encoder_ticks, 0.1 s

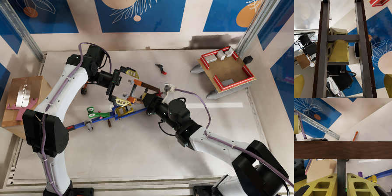R joints 38 88 41 37 -3 54, 357 -15 200, 75 64 -17, 26 -52 -81, 9. L joints -16 119 111 -71 69 -68, 359 36 246, -20 -91 -36, 78 -37 51, 91. Camera -37 -10 905, 48 -1 -88, -2 -100 0
2477,3053,2518,2468,2017,2668,9,1863,3397,3308,1236,2831,1274,91

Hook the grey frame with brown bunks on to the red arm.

2459,2991,2509,2395,1986,2633,0,1865,3397,3311,1229,2830,1278,92
